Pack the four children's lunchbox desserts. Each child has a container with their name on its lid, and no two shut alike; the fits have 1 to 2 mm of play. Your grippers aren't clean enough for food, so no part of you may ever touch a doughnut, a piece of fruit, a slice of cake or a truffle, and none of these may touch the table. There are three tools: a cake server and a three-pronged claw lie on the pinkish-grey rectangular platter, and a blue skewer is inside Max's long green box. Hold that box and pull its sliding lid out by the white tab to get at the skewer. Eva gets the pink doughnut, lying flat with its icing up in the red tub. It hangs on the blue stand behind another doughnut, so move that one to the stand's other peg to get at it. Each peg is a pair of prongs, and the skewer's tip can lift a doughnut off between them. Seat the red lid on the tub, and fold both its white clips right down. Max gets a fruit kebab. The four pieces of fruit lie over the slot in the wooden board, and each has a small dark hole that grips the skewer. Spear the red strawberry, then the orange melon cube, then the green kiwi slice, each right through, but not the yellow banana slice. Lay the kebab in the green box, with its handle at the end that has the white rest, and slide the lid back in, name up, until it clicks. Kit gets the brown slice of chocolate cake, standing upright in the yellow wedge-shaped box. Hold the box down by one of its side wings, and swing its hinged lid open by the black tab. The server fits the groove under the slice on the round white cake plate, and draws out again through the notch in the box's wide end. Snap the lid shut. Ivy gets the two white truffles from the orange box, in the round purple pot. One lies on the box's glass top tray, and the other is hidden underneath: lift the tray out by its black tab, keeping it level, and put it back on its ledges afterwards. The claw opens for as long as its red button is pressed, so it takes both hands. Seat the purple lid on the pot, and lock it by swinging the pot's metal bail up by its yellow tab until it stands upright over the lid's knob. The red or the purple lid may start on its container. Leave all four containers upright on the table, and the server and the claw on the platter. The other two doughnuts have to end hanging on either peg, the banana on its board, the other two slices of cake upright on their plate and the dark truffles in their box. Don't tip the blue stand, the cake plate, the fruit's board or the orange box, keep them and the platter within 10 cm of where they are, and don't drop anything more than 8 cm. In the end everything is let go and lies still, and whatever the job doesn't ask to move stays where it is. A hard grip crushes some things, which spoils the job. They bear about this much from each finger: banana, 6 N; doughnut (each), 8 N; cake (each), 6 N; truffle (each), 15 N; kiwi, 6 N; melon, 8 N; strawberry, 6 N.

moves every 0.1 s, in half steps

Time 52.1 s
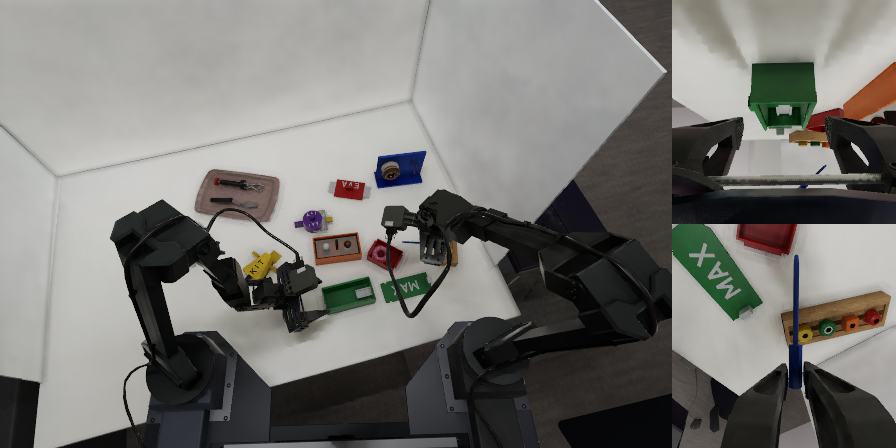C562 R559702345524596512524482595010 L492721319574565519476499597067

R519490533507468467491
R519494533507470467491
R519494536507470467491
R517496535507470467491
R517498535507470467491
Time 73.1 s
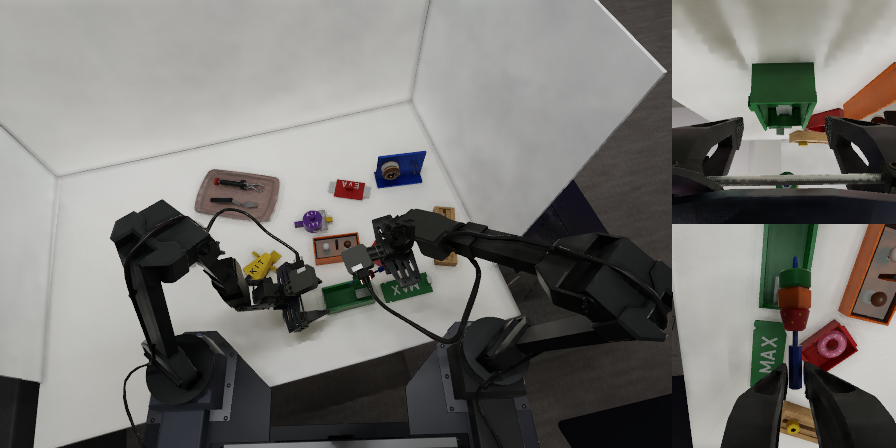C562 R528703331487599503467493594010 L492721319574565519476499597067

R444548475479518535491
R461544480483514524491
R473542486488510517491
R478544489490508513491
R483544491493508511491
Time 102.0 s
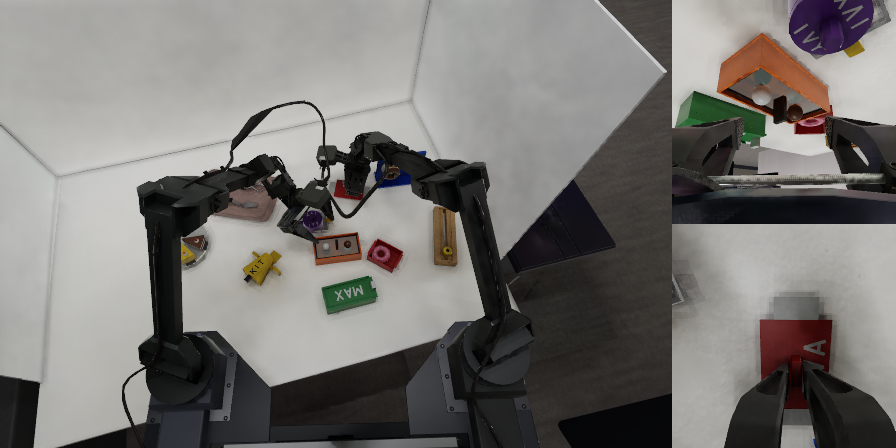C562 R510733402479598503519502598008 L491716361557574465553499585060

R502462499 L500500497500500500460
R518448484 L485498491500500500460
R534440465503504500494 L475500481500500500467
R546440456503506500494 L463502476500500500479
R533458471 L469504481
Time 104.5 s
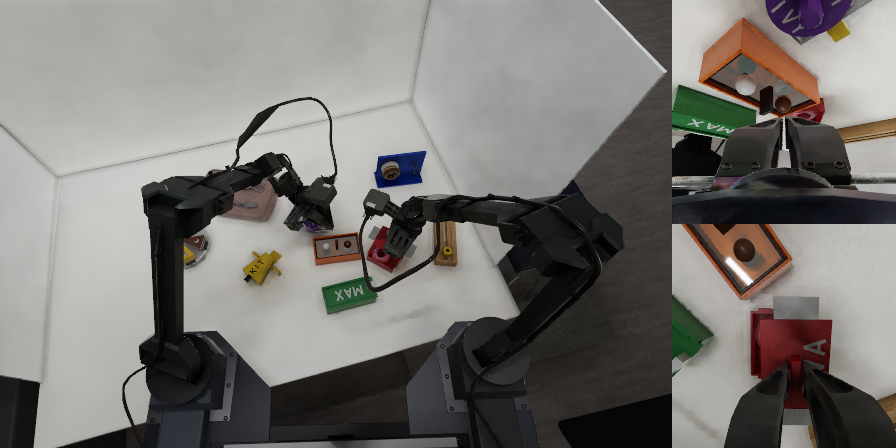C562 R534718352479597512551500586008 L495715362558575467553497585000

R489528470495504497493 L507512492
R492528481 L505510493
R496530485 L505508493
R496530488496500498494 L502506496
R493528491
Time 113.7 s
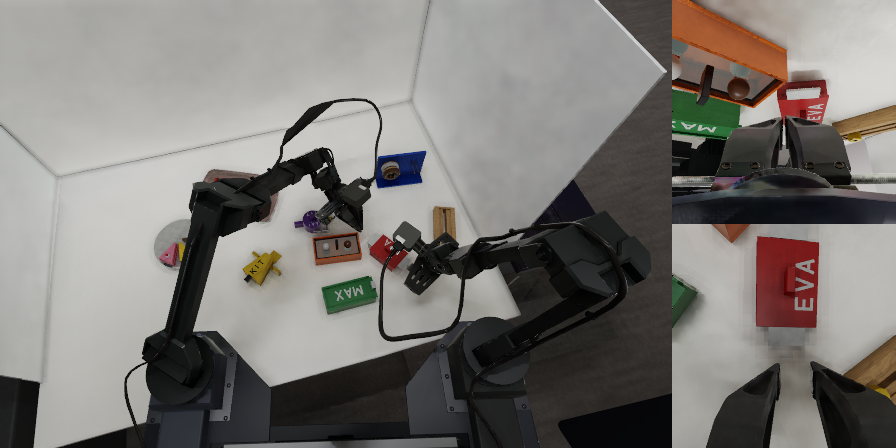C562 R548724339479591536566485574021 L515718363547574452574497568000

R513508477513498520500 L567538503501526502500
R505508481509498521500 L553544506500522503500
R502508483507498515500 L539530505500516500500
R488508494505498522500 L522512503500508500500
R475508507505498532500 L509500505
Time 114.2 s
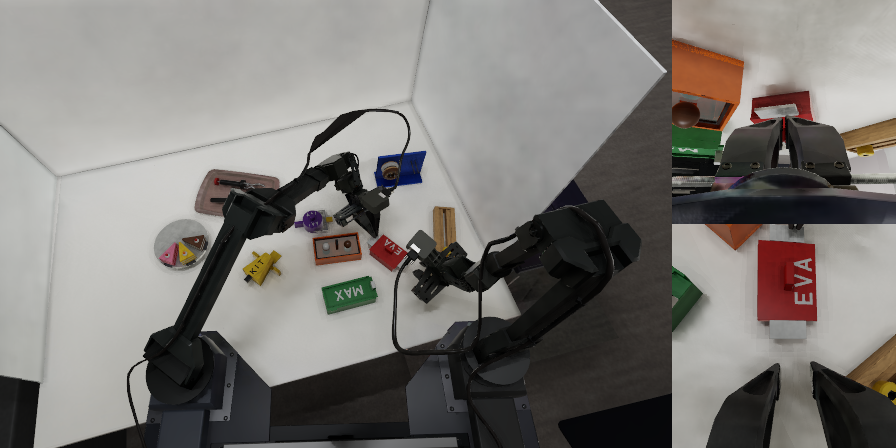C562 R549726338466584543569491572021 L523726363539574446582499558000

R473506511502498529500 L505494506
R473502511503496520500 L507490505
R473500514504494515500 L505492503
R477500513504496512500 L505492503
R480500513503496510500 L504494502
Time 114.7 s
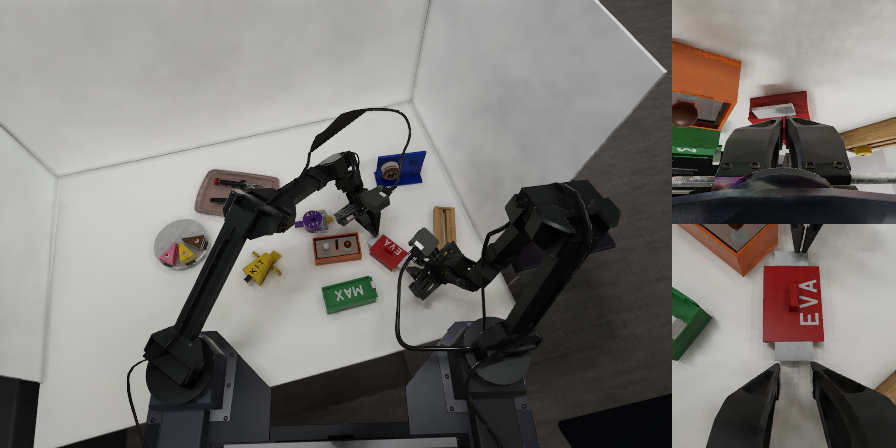C562 R545727341455578544569499573021 L523726363539574446582499558000

R482498512503496510500 L503496500
R482498512503496510500 L503496500
R483498511503496510500
R489498506502498506500
R494498502
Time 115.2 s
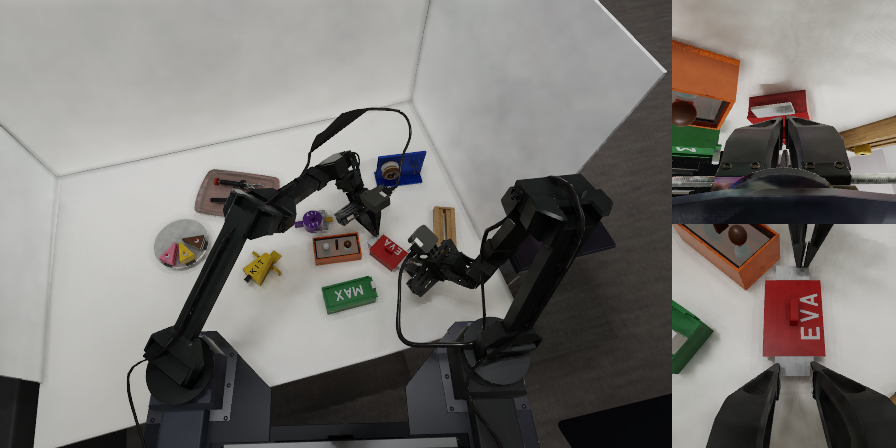C562 R543727343450575544568502573021 L524726363539575446582499558000

R494498499
R493498501
R493498501
R494498499
R495498497
R495500497
R496498498
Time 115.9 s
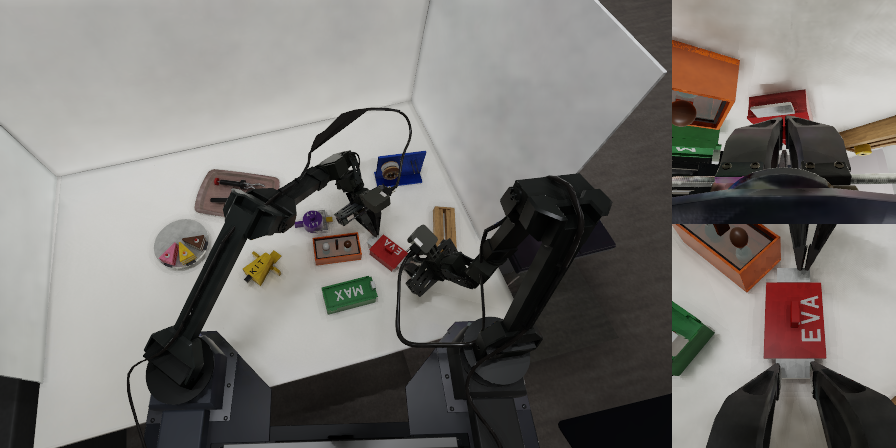C562 R542727343450574544568502574021 L524726363539575446582499558000

hold
hold
hold
R503504500500500500479 L498500501
R504506502500500500479 L497502505
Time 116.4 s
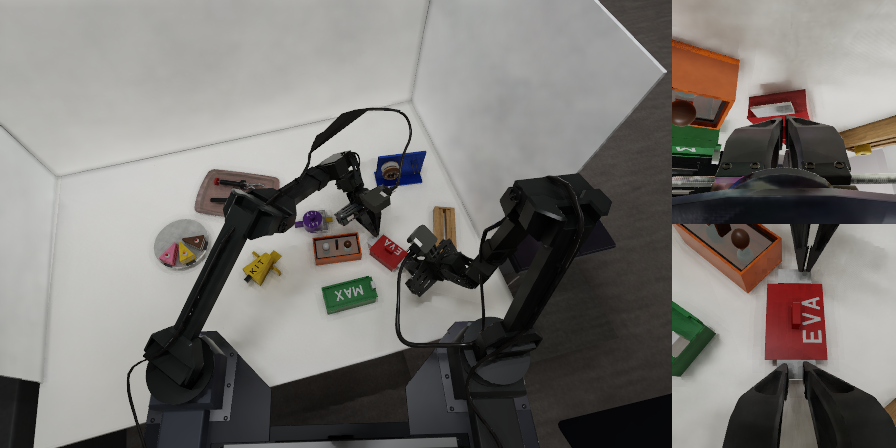C562 R542727343449574544567502574004 L524725363539575446582499558000

R507510505500500500492 L492506506501498502500
R506510508 L492506506
R506512508 L492514506
R505516506 L492520503
R505518506 L493526501
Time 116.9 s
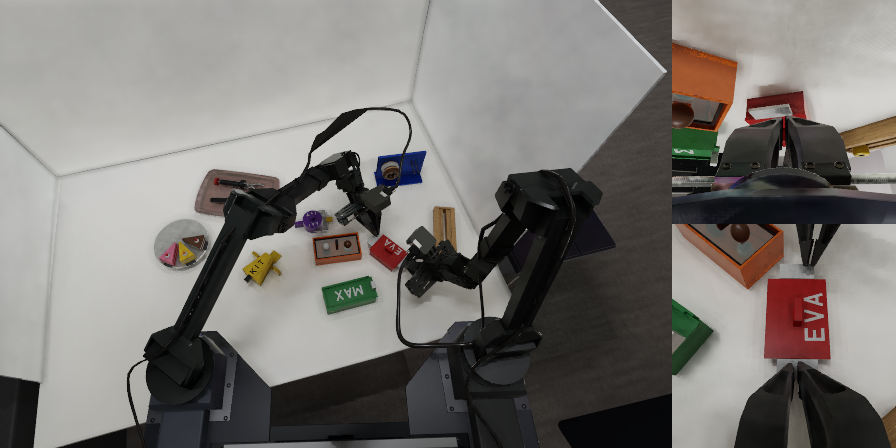C562 R542729343449574543566502575000 L524726364539575447581498558000

R505520506 L494530499
R508514507 L494524502
R505512506 L494524499
R504514505 L496524498
R503512508 L498524497
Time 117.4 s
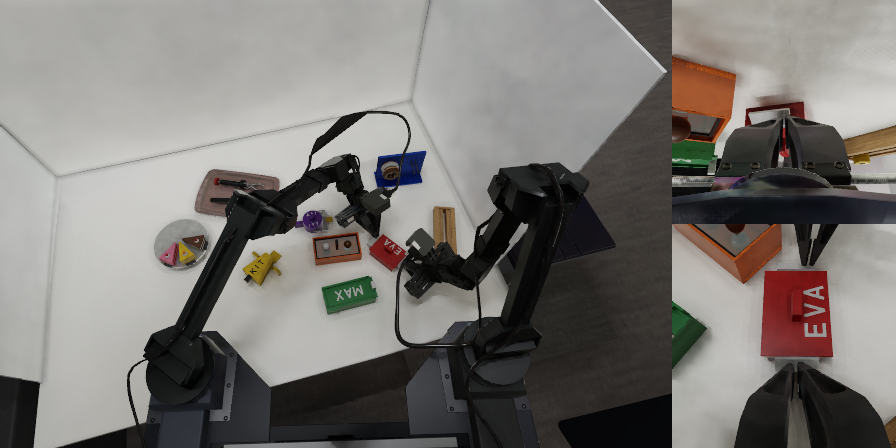C562 R542732343449574544567503574000 L524729364539575447581499559000

R502512509 L499526496
R497512510 L504524492
R498510507 L504522492
R498506504 L501518492
R498502504 L500516490
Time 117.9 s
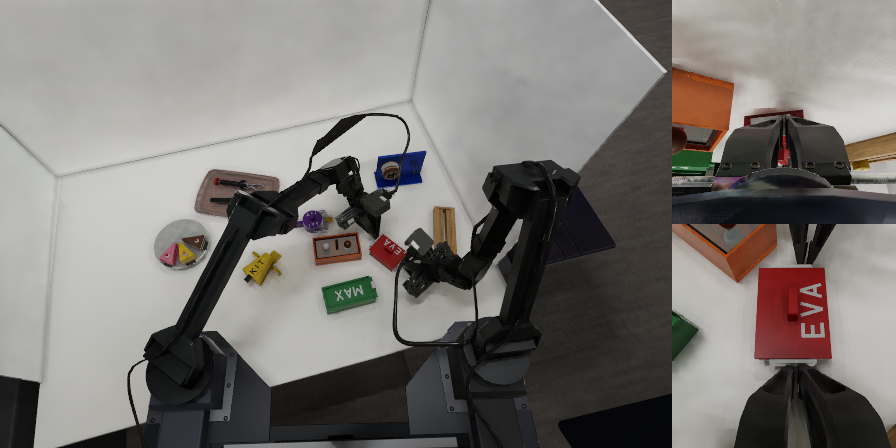C562 R542734344449574544568503573000 L524731364540575448581499559000

L501514492
L500514490
L503512490
L501510492
L501508494
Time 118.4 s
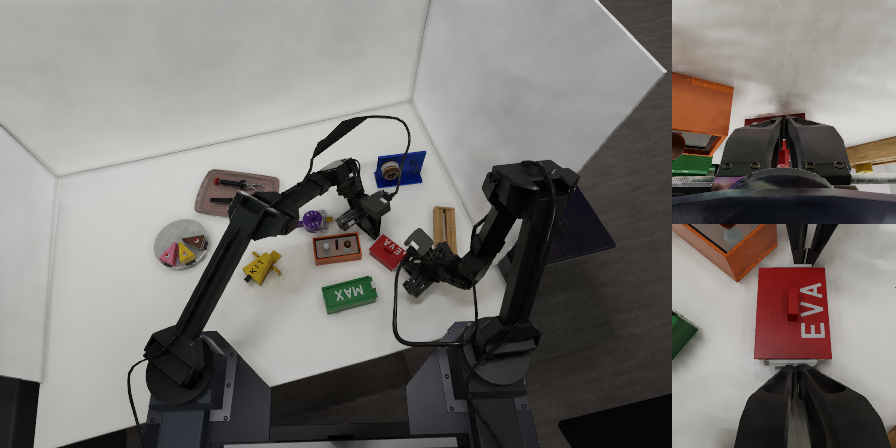C562 R542734344449574544568502574000 L524732363539575447581499559000

L502504496
L500504497
hold
hold
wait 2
R500500500500500500522 L496496501497500500526
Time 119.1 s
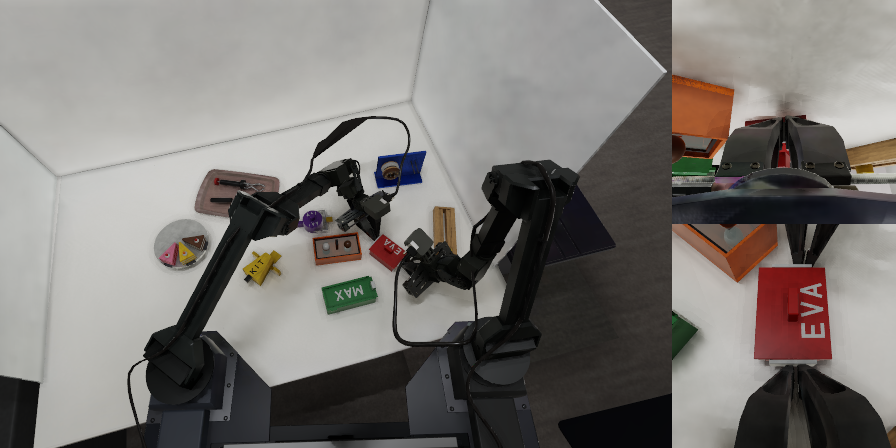C562 R542734344449574544568502574003 L524732363539575447581499559004

R501500502500500500522 L492494503497500500526
R500500500500500500515 L491464502499498498518
L492436499
L494424502
L478432485502490499500
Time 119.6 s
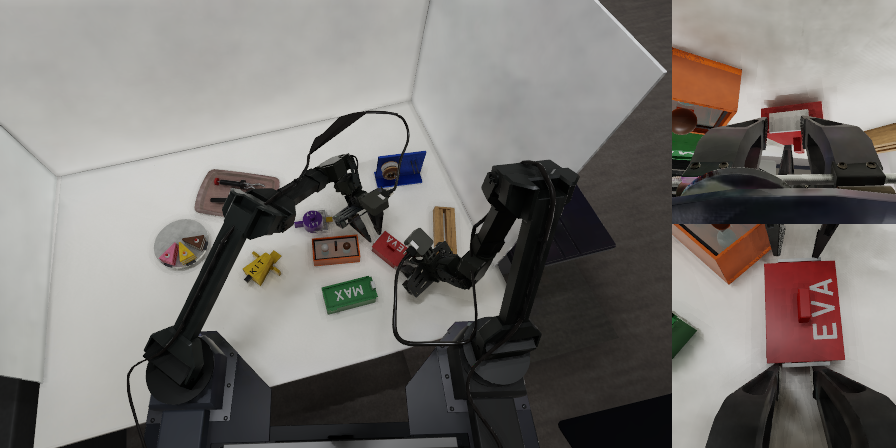C562 R541734345449574544568502574021 L522726361539574446581500559026

L457444468500482500500
L445450462503478500500
L454462478503482500500
R506498495 L447470481503478500500
R509496493 L436472477503472500500
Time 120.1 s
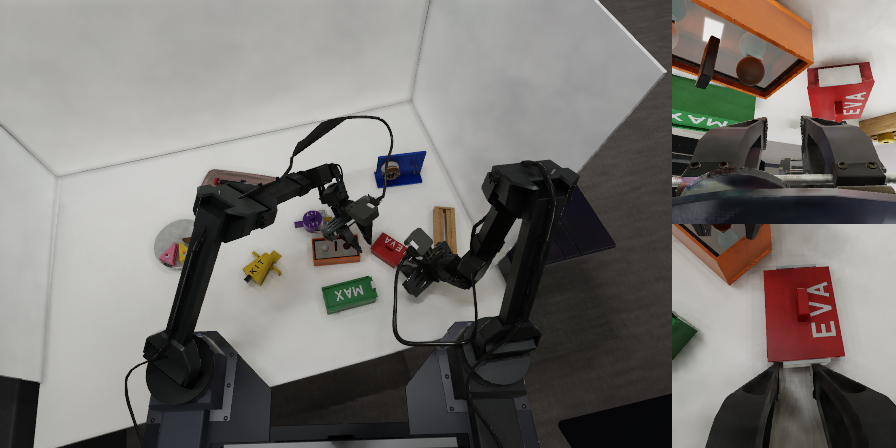C562 R541734345449574544567502574021 L514719351544575450574502568026

R511496491 L426468474503468500500
R513498490 L443478486503476500500
R511468491 L442484488503472500500
R510438490 L433488479501464502500
R511440491 L436488484501466502500
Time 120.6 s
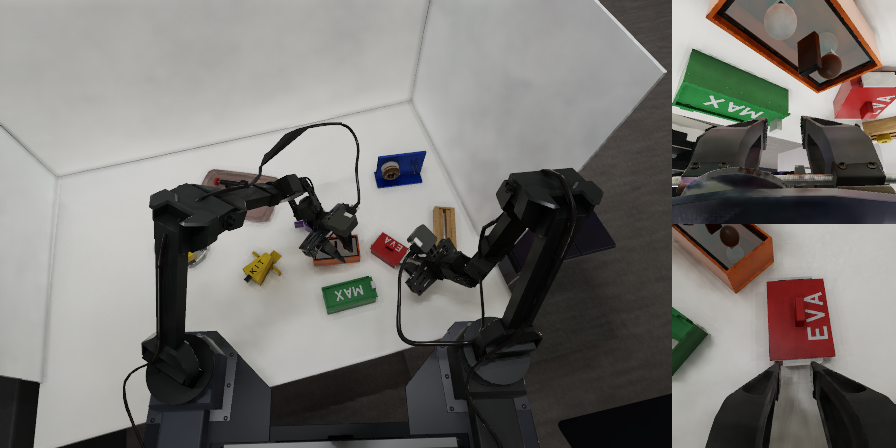C562 R542727344448573545567501574021 L503716343553575461559501581026

R501442476502498503500 L432492488500462503500
R493440465502498506500 L426496484500458503500
R492456468 L443498492500466503500
R467482478502498503500 L448500495500470503500
R441498483501498504500 L447502491500470503500
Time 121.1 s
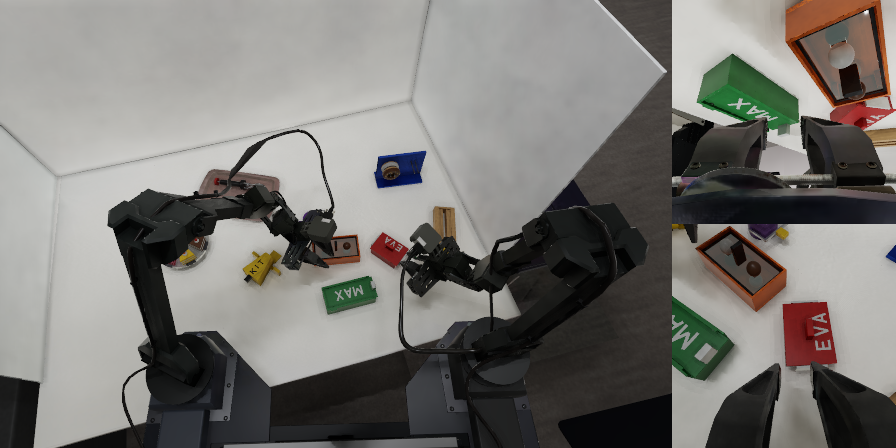C562 R538717340445570547566501575021 L493715339559576474539501592026

R422502485501498504500 L441502490500466503500
R447502491 L453502496500474503500
R445502498501500504500 L454502493500474503500
R436502503504502505500 L450504489498470504500
R419502498504500505500 L440504489498466504500
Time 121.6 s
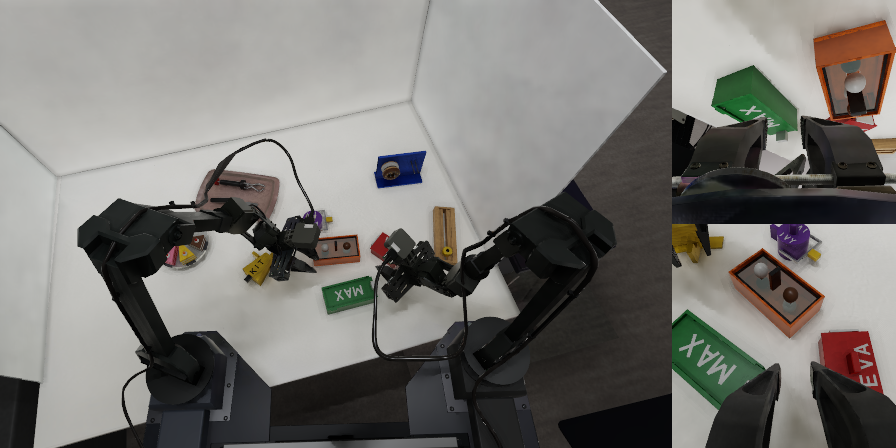C562 R524717338442567547564502577021 L485714336562577486520501598026

R442500498 L454506493497476502500
R444500501502502503500 L453506492497474502500
R436500503504502505500 L449506487498470504500
R418500499504498505500 L442506485498466504500
R440500502 L456508489497476502500
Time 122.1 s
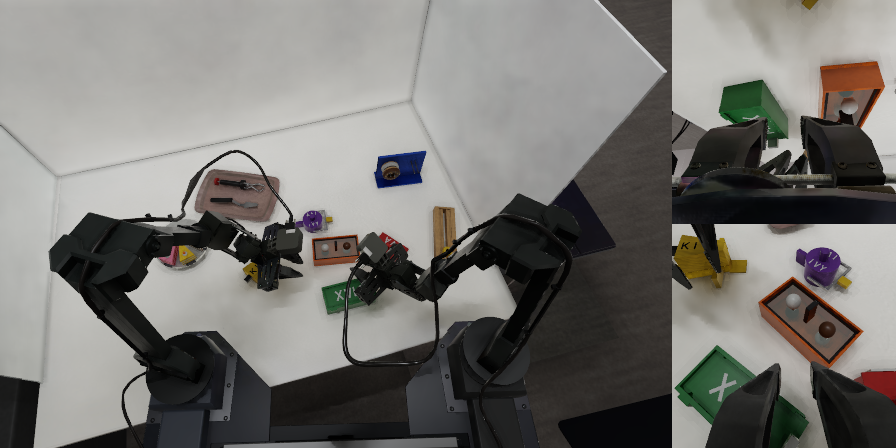C562 R509717337440564547563502578021 L477714333563578498502501600026

R442500500502500503500 L454508488497474502500
R434502501504502505500 L449508484497470502500
R419502498504500505500 L442508482497466502500
R439500500 L454508488495476504500
R440504502501500504500 L455508485495474504500
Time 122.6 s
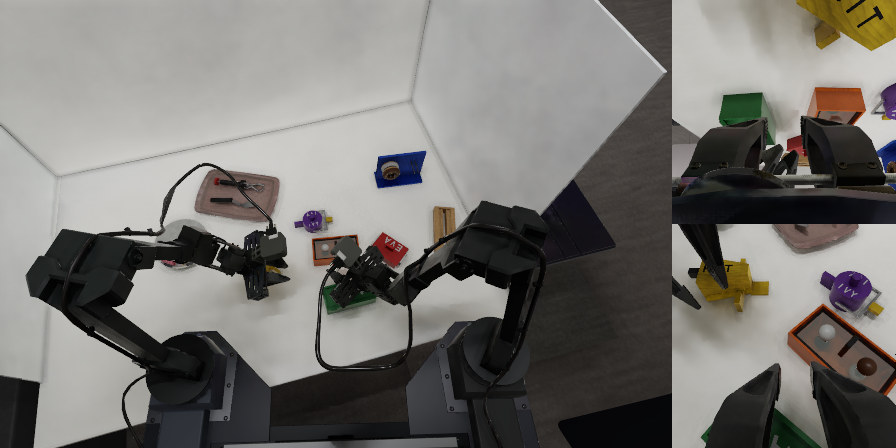C562 R495718337438561549563502578021 L469714331561578509485500599026

R431508506502500506500 L451510480495472504500
R417510505504498505500 L444510478495466504500
R438506503 L455510485495474504500
R440508504 L458510482496476501500
R432516508501502504500 L453510479494472502500
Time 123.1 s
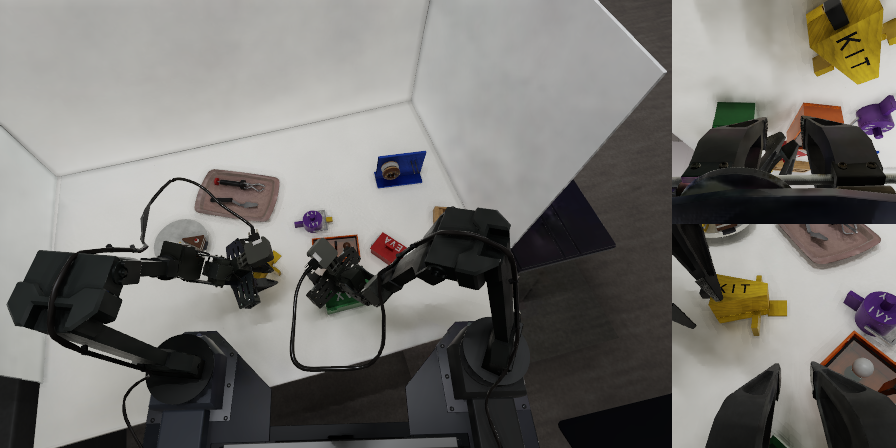C562 R481721337436559549562502578021 L462714328558579521467499594026

R418520509 L444510478494466502500
R441514506 L459510481494474502500
R441514506502500503500 L461512483494474502500
R431518509 L457514481494472502500
R425520508501500504500 L452514482494468502500
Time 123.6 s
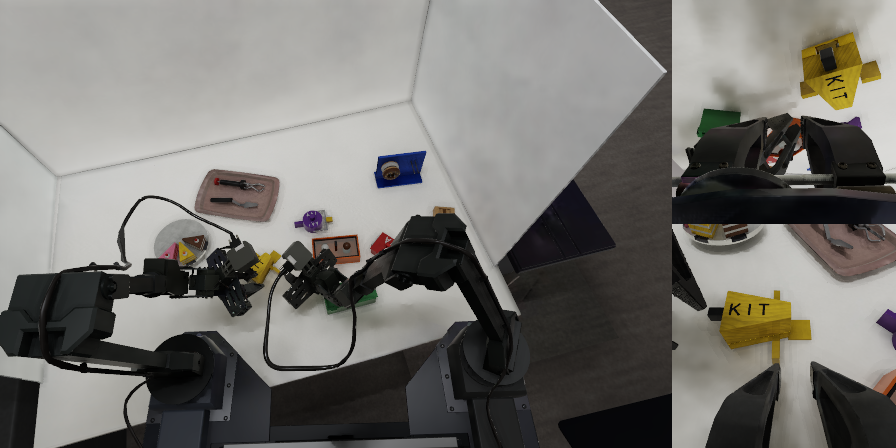C562 R468726339436558550562501578021 L454714326552580531450499586026

R440514504 L464512483494476502500
R467504506 L461518490494470502500
R482494504 L458524495493462501500
R490492503 L462522494493466501500
R491492505 L474524500492472499500
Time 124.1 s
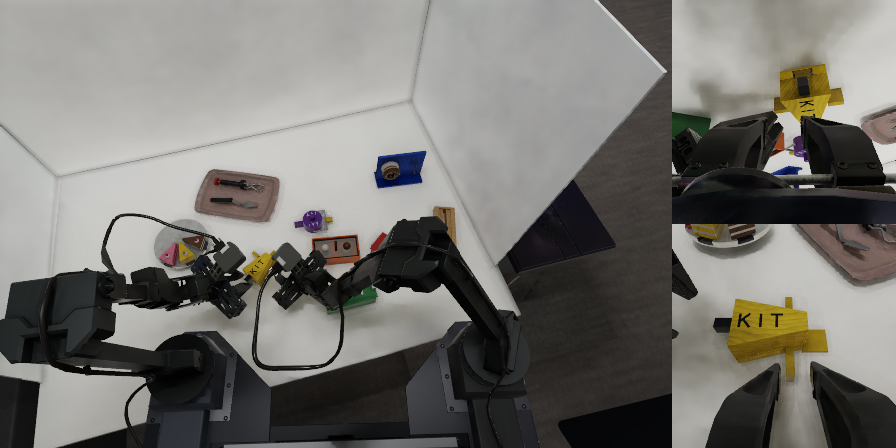C562 R463728339435558550562502579021 L447716328543580542433497574026

R490490503 L484524505493478501500
R491490502 L488524504492480499500
R493492501 L493520498492488499500
R496494501 L493518498494490499500
R496494501 L494518502494490499500
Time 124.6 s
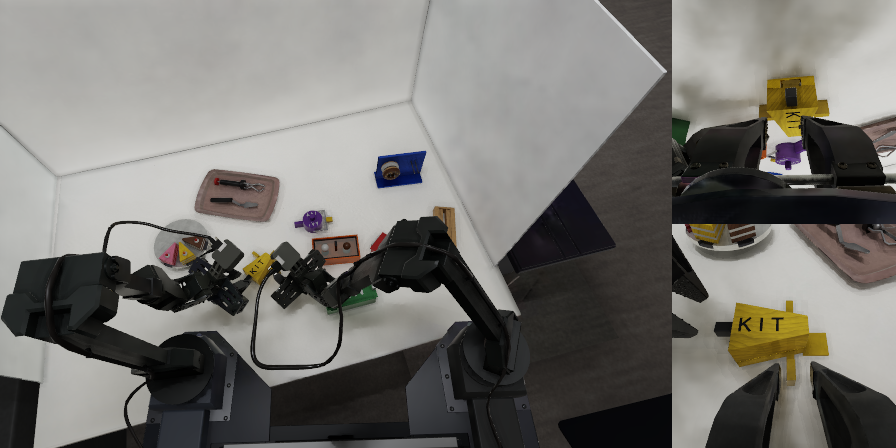C562 R462728340435558550562502578021 L445719330538581545426498567026

R497496500 L494518505494488499500
R498496501 L495516507494488499500
R498494501 L495514507497490500500
R498494501 L496512501497494500500
R499496498 L496510498496496498500
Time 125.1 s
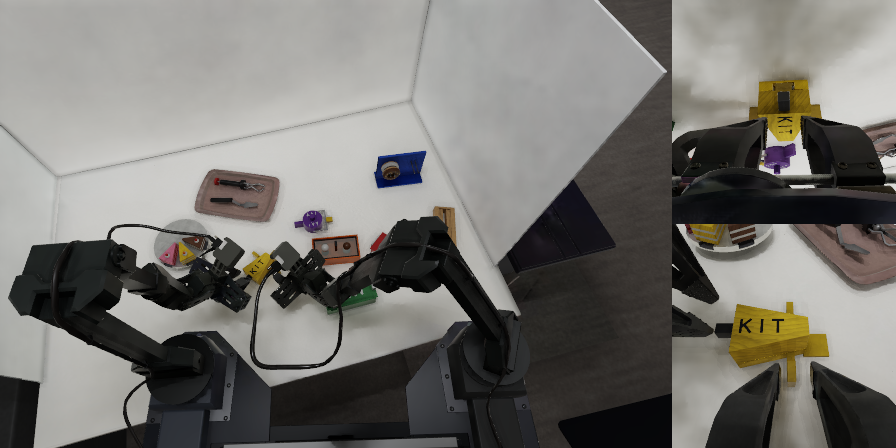C562 R462728340435557550562502578021 L445720332535581547422498562026

L497510492494498499500
L498508494
L497508492
L495508494
L496506495
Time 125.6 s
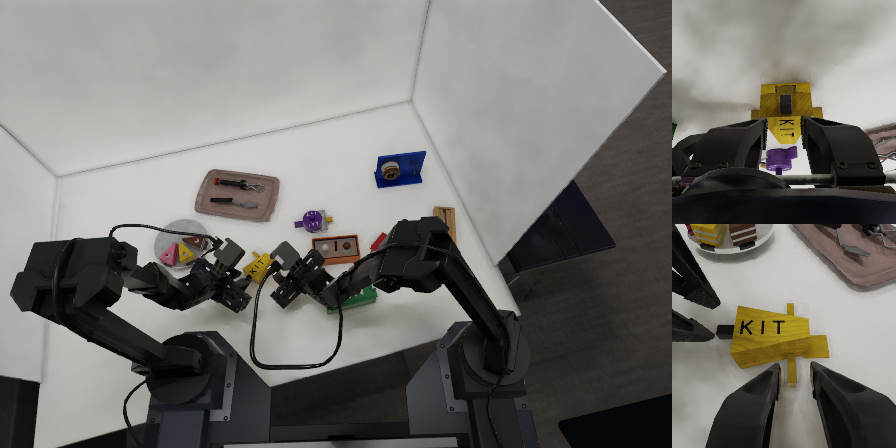C562 R462727340435557550562502578021 L445721331536581546422499563026

L496504498
hold
hold
hold
hold
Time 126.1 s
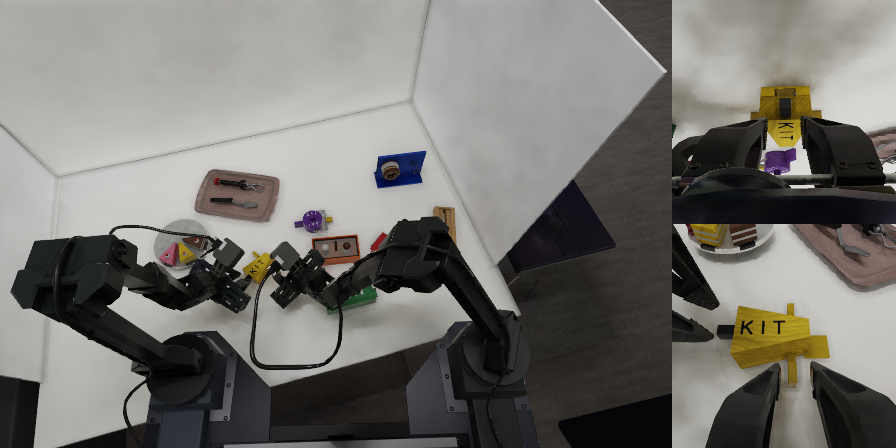C562 R462727340435557550562502579021 L444722331535582545422499562026

hold
R500510500 L501508502502498499500
R498516501 L504514505
R500524500500498500500 L505516506
R502526499 L507512505
R501526502 L507512505
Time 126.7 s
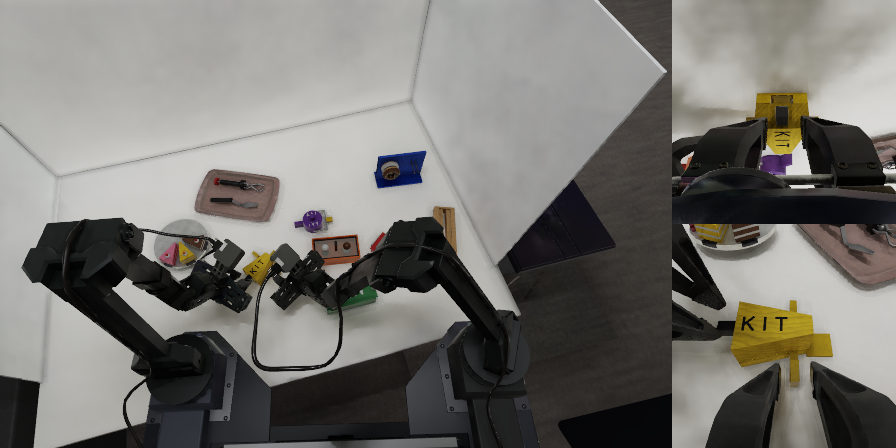C562 R461729339434556549561502579021 L444724332535582546420499560026

R502526503 L508514504
R502528503 L509514505502504499500
R504526502 L510510503
R504518502 L507504502
R504514505 L506500501
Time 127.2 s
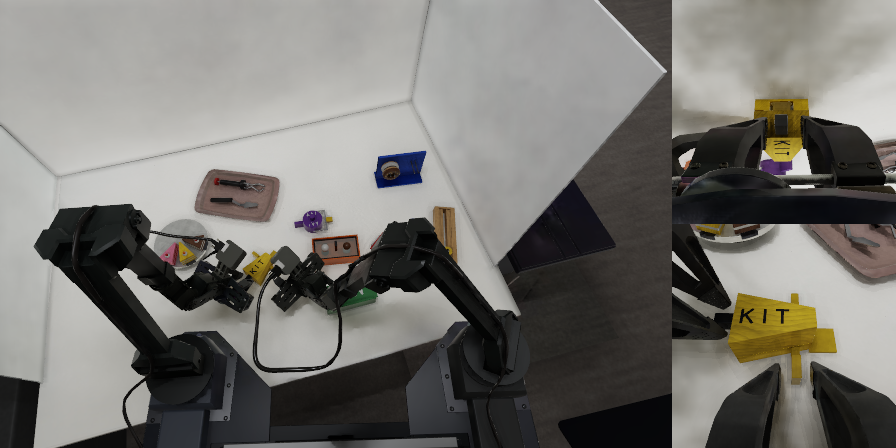C562 R461732339434556549561502580021 L445727333535581547420500560026

R504512505 L507498499
R504510502 L506498501
R504512502 L507498499
R502508503 L504500499
R504506505
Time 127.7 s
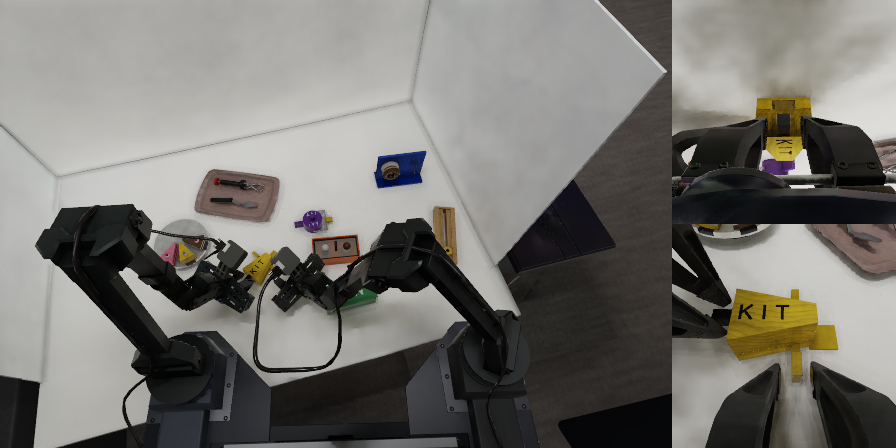C562 R461733339434557549561502579021 L445727333536581547421499561026

R504504505
hold
hold
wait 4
R500500500500500500479 L500500500500500500482
R500500500500500500479 L500498500502500499482
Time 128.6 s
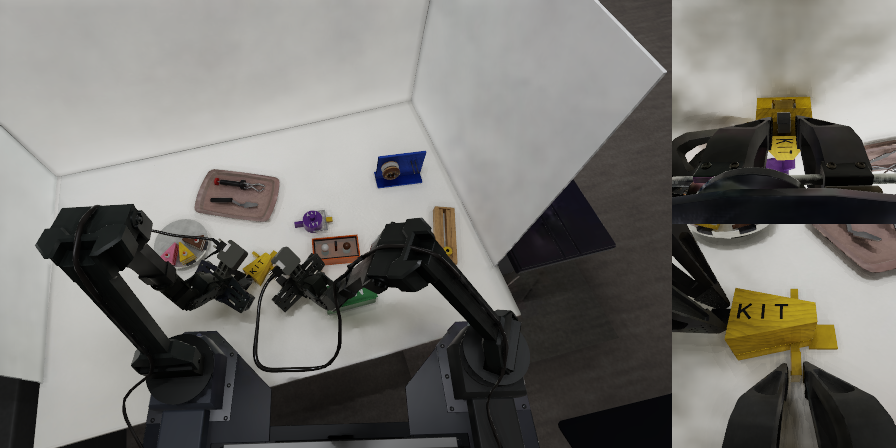C562 R461733339434557549561502579009 L445727333536581547421499561014

R500500503500500500491 L500500500500500500492
R500500500500500500493
R499500498500500500493
R500498500500500500493
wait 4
L506478508513500490500
L512458516525500480500
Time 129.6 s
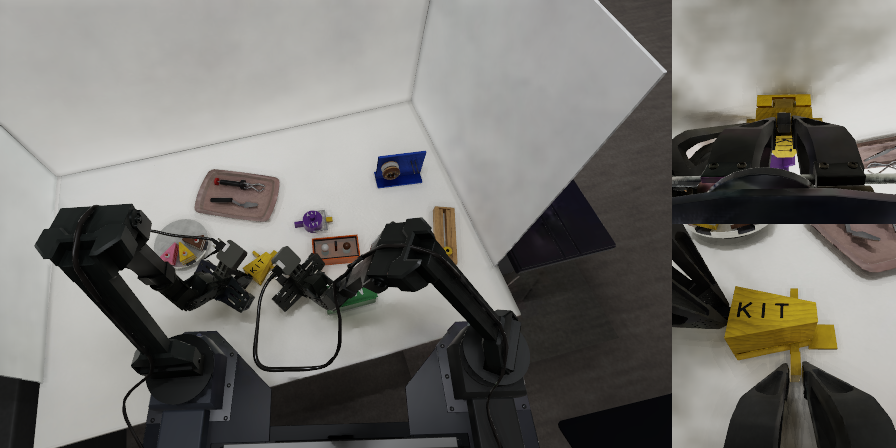C562 R462733340434557549561502579008 L446725334538578549421499562011

L520444525533500474500
L525442531536500474500
R498500497 L530444538536500474500
R499500496 L532450541536500474500
R498500494 L534462542533498474500
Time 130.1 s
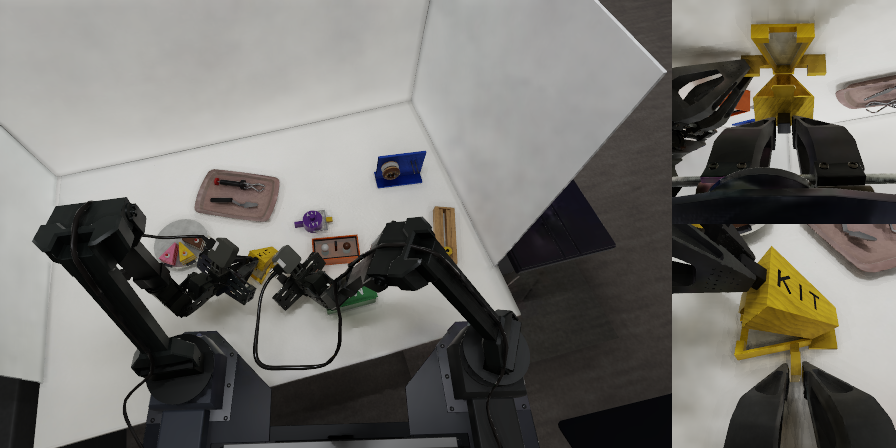C562 R462733340434557550562502579008 L451715341551555566421499561011

R499502496 L537468547534500473500
R499502496 L537476550533500477500
L532484544528500480500
R499500496 L527490537522500485500
R498500497 L516492523514500492500
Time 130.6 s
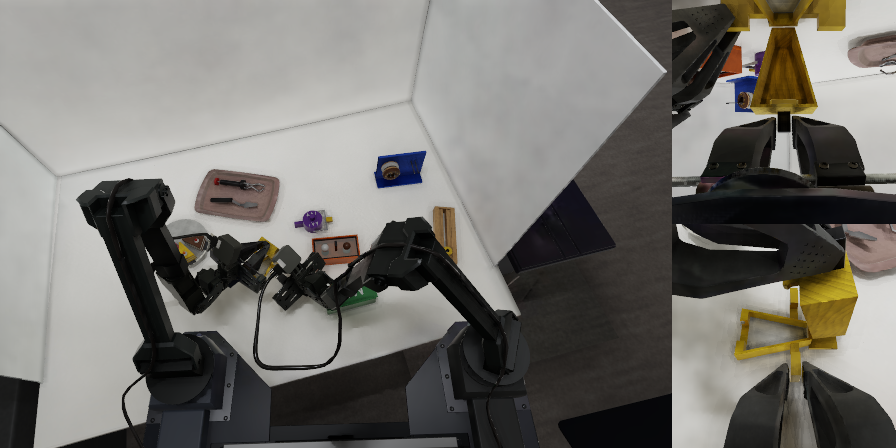C562 R462733340434557550562502579008 L458712349557534575421499561011

R498500497 L514494517512500493500
L512496518512500493500
L513496520512500493500
R498498497 L512496518511500494500
L511496517511500494500
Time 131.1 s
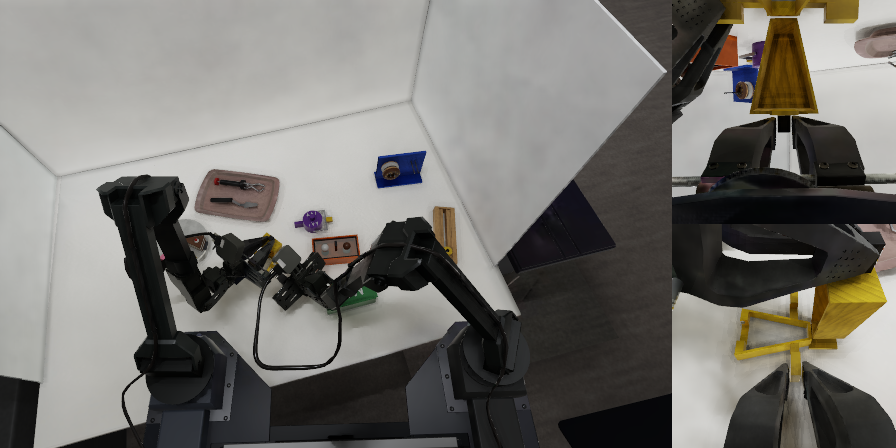C562 R462733340434557550562502579008 L461712353559526577421500561011

L511496517511500494500
L511494517512500493500
L506494513509500495500
L505494509507500499500
R496498495 L503494508
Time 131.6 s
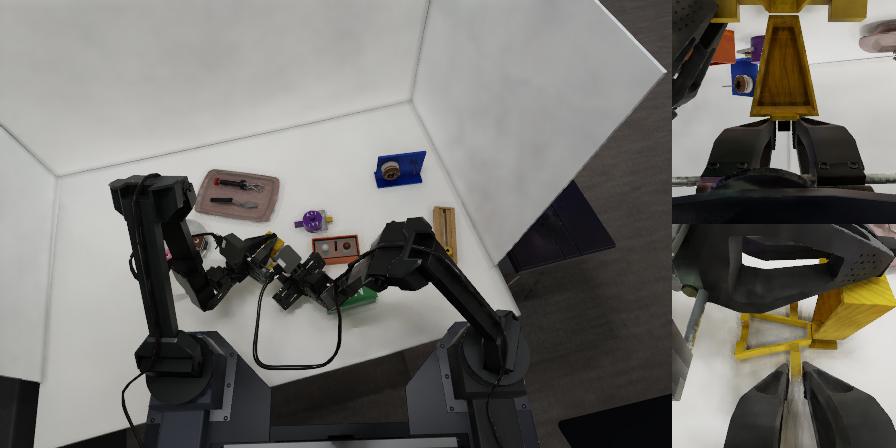C562 R462733340435557550562503578008 L462713354559522577421500561011

L502492506
L504492505
L501494504
L501492504
L501494504
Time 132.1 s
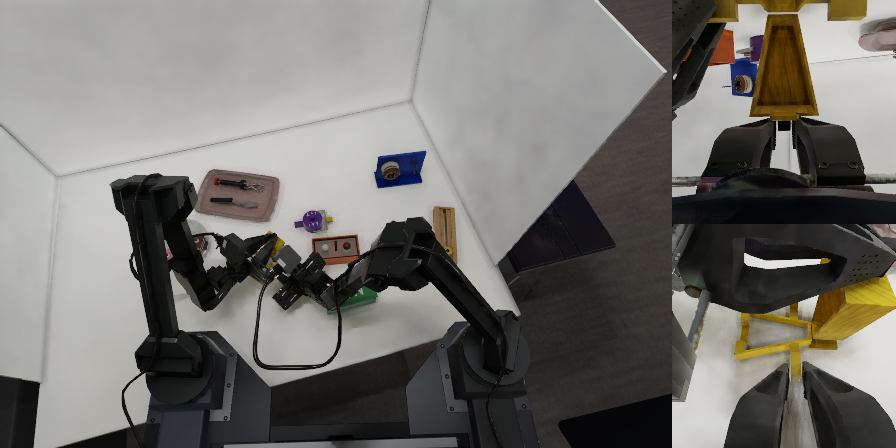C562 R462733340435557550562503578008 L462712355559522578421499561011

L501494504
R496498498 L501496502
L500494503
L500496503
hold
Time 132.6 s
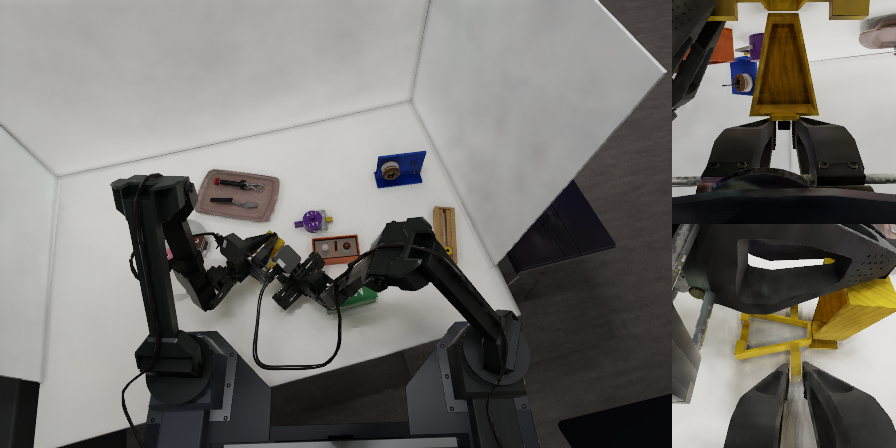C562 R462733340434557550562503579008 L462712355559521578421498561011

hold
R502502499500500500521 L501498502499500498524
R502502499500500500521 L498498501500500500524
R506500508500504500515 L499504496497500500514
R514502524500508500500 L498506494
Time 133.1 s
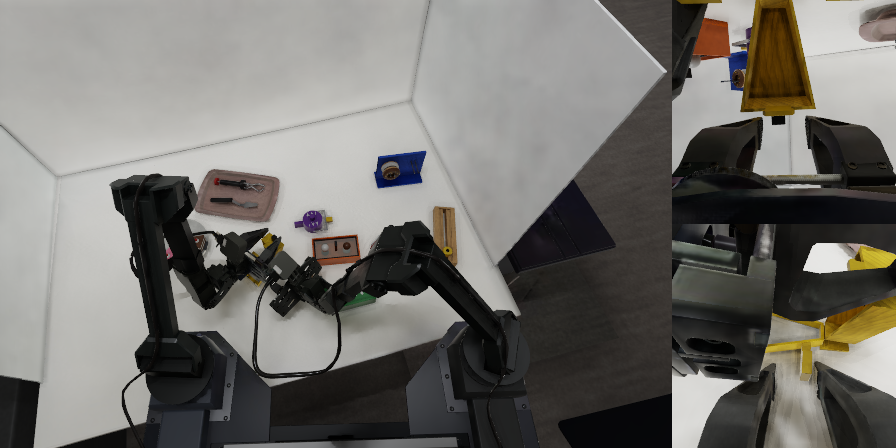C562 R460733336433557547559502581027 L462711356559519578421497561034

R514502527500508500500 L480506472
R512502521500506500500 L462506449
R510502515 L456506448
R504502505 L455490472491506507500
L456474489488520517500
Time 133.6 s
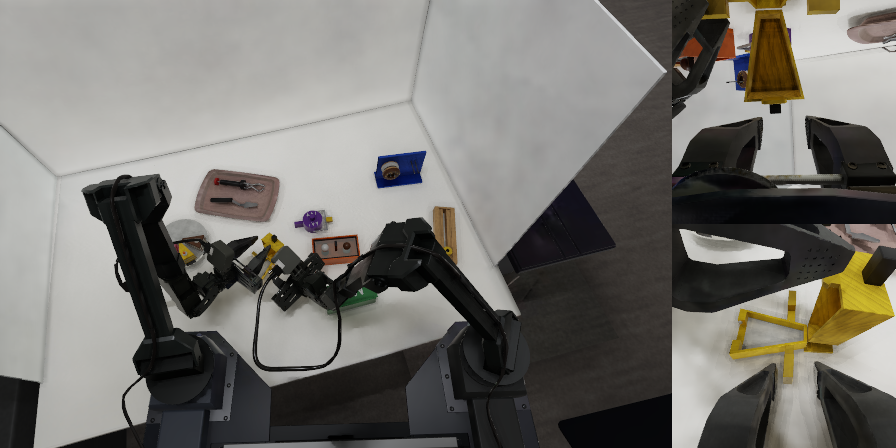C562 R461733340434557549561502579027 L455709350562521576423496564034

R509472498500498497500 L456476509487524526500
R515444496501496492500 L463488524487526528500
R514430499501498494500 L477498523489524524500
R530436496500492487500 L474500531491522525500
R553444499501488476500 L469502538491522525500
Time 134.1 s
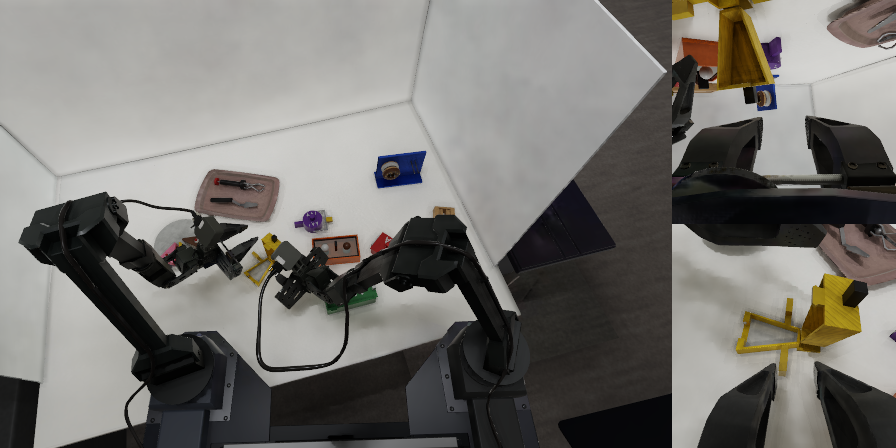C562 R466724338437562547557496582027 L449706355570539560438490578034

R554452501501490476500 L469504535493518523500
R558458512499490476500 L467504536493520523500
R561462523494488474500 L467504542491520525500
R559466530493490475500 L467504539493518523500
R547478534492490481500 L462502545493522526500
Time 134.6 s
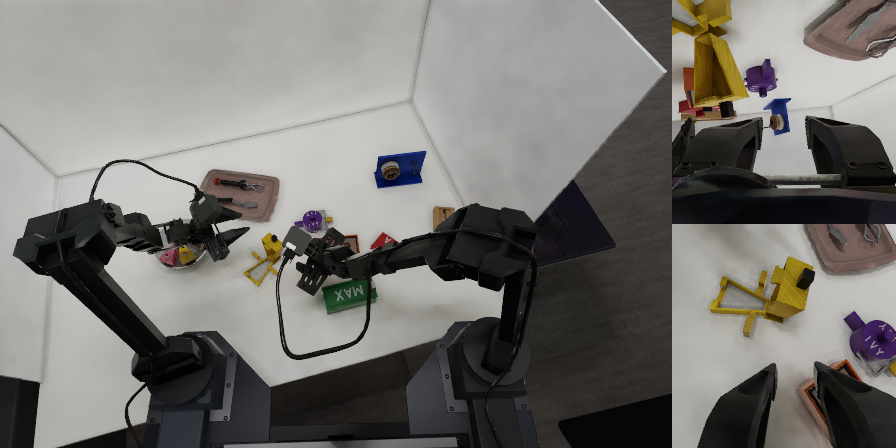C562 R480716342447575540547486587027 L443706362571554545454487588034

R532486534491488482500 L461500554492528529500
R526490536490488485500 L458502559491532533500
R522488541488490489500 L460506560489532534500
R524486555485482491500 L462508555491532533500
R526488569484472492500 L464506554491530530500
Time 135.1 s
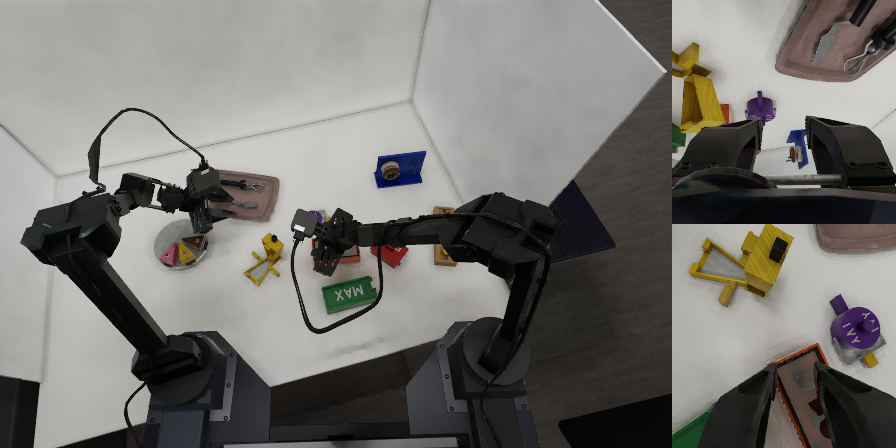C562 R488715350452584526532488594027 L435707373564573524479487597034

R520490558486480496500 L472502542495522522500
R513498561484478502500 L472506545495522522500
R501504563484466505500 L467508552493526526500
R500502551487478506500 L475506543495518519500
R488506556490478510500 L476516547495520522500
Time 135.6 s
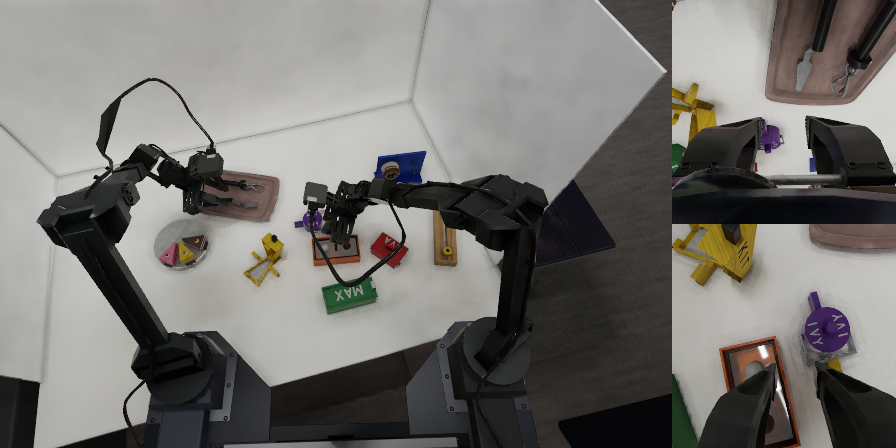C562 R492716364449586509513498599027 L429709381553584508498492600034

R470512552494468515500 L471528551493524523500
R473508540493474513500 L479522545496518518500
R478502533494484512500 L485526535498512514500
R475500523497486510500 L485530530499508511500
R475500520499486508500 L488530527499508508500
